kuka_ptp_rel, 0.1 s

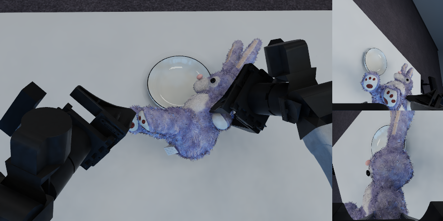R joints 17 87 92 -60 -15 48, 313 -74 238, 44 42 -79, -31 -76 -57, 40. L joints -23 57 80 -54 -6 -62, 248 119 326, 82 -25 -51, 27 -62 73, 74. Camera 2 33 895, 44 1 -90, 1 -100 0

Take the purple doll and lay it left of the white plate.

R: PTP_REL {A1 0.58, A2 0.34, A3 0.38, A4 0.17, A5 0.66, A6 0.69}
R: GRIP(0.0)
L: PTP_REL {A1 -0.67, A2 -0.05, A3 -0.25, A4 0.46, A5 -0.78, A6 -0.87}
